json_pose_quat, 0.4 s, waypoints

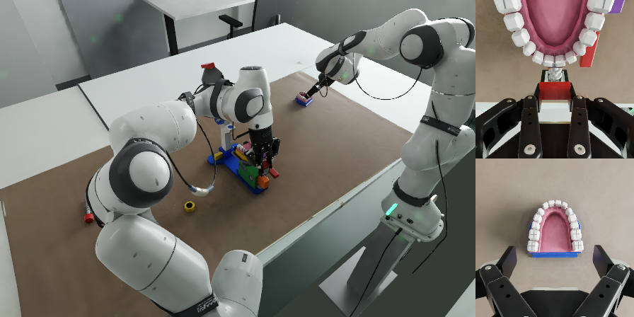R 640 -538 56, 48 13 -87, 25 -97 0, 87. L 326 33 139, -27 0 -96, 0 -100 1, 37. Camera -175 522 868, 57 -42 -70, -59 -81 0
{"right": {"position": [0.640, -0.538, 0.056], "rotation": [0.033, -0.959, -0.122, -0.254], "gripper": 0.087}, "left": {"position": [0.326, 0.033, 0.139], "rotation": [0.002, 0.991, -0.002, -0.135], "gripper": 0.037}}

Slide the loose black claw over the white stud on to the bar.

{"right": {"gripper": 0.088}, "left": {"position": [0.330, 0.034, 0.139], "rotation": [0.002, 0.990, -0.003, -0.139], "gripper": 0.000}}
